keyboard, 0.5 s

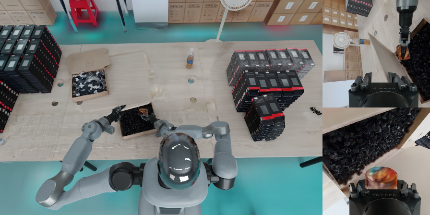R -162 1319 691, -66 30 69, -69 -61 -39, 72. L -259 1140 620, 48 47 74, -17 88 -45, 43. Camera 1437, -1 88 48, 100 1 0

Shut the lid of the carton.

R> j1 x14 L> x1
